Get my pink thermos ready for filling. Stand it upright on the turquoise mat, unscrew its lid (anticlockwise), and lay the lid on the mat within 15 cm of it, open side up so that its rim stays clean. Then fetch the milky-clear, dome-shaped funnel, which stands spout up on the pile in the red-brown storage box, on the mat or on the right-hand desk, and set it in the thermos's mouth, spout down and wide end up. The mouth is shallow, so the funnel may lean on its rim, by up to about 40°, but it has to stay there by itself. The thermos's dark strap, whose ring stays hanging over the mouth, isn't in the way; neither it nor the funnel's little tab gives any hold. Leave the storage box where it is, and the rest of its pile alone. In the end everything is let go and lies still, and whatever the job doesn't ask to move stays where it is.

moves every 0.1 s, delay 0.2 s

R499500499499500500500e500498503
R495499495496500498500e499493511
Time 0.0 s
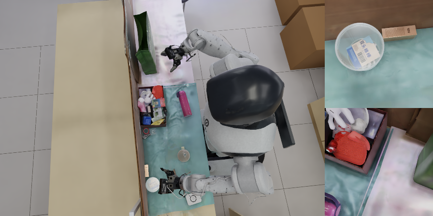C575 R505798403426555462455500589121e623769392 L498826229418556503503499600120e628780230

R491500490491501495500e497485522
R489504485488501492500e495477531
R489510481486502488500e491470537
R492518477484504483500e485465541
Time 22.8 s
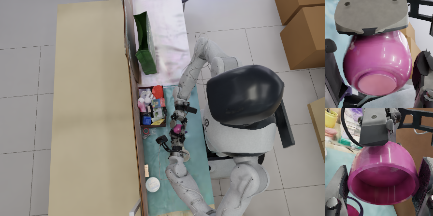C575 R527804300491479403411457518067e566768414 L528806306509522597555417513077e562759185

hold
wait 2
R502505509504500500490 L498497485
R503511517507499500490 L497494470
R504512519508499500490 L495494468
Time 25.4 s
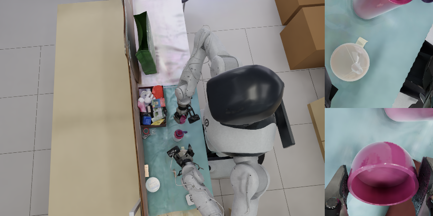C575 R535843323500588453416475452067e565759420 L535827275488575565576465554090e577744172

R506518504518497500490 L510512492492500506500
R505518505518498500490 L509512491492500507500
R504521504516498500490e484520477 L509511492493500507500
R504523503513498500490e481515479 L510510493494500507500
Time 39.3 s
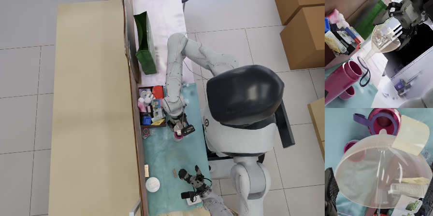C575 R527804306518594470412502452091e525744403 L536800249440472575562424521110e593747172

hold
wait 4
R502509497
R503516494
R504518495
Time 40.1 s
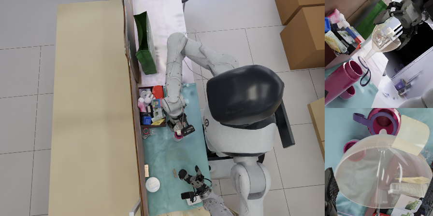C575 R527804305517594470412501452091e524743403 L536800249440473575562424522110e593747172

R503512497
R503510498
R502509497
R502509498e499499499
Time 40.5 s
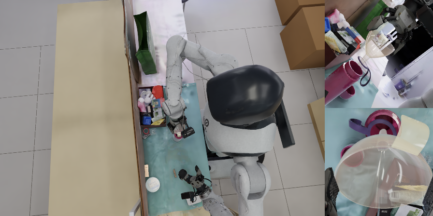C575 R528810304517594470412501452091e523746401 L536800249440473575562424522110e593747172

R502507499e499497499
R501506500
R500505499
R501506498
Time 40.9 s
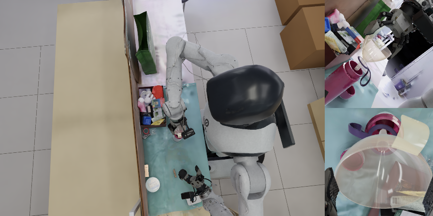C575 R529813303518594470412502452091e523746400 L536800249440473575562424522110e593747172

R502506499
R502504500
hold
hold
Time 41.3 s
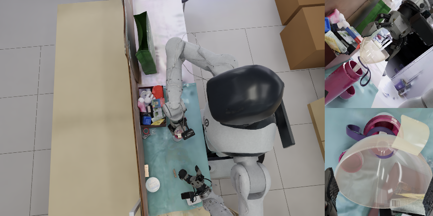C575 R529815302518594470412501452091e523747399 L536800249440473575562424522110e593747172

hold
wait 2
R500500500499500500526
R500500500499500500526
R500500501500500500521
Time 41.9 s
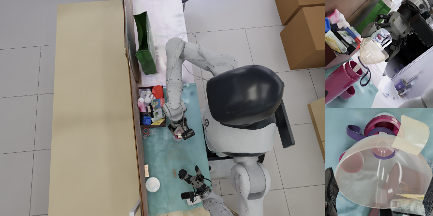C575 R529815302518594470412501452093e523747399 L536800249440473575562424522110e593747172

R500500500500500500505
hold
hold
hold
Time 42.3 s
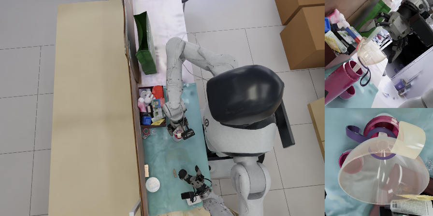C575 R529815302518594470412501453115e524746400 L536800249440473575562424522110e593747172

R496481510
R492462520
R486458529
R486463535
R490479522
R493492506
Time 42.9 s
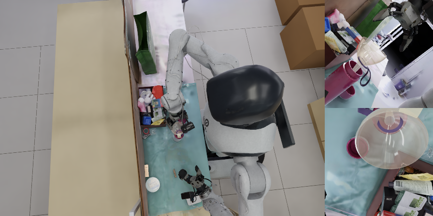C575 R527803312519593470412503452115e527740407 L536800249440473575561424522110e593747172

hold
hold
hold
hold
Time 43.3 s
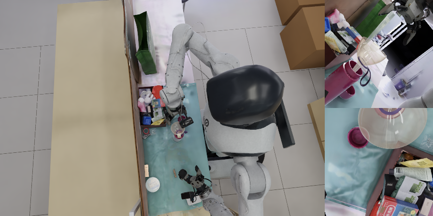C575 R525799315518594470412502453115e530736411 L536800249440473575561424522110e593747172

hold
hold
hold
hold
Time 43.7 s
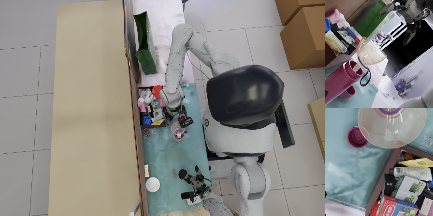C575 R525799315518594470412501453115e530736411 L536800249440473575561424522110e593747172

hold
hold
hold
hold
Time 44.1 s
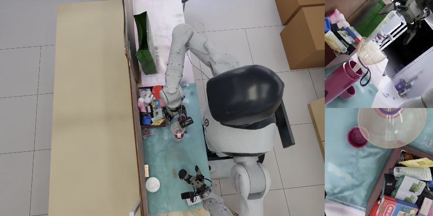C575 R525799315518594470412501453115e530736411 L536800249440473575561424522110e593747172

hold
hold
hold
hold
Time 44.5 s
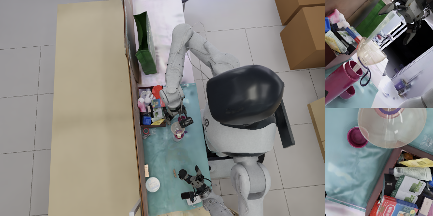C575 R525799315518594470412501453115e530736411 L536800249440473575561424522110e593747172

done
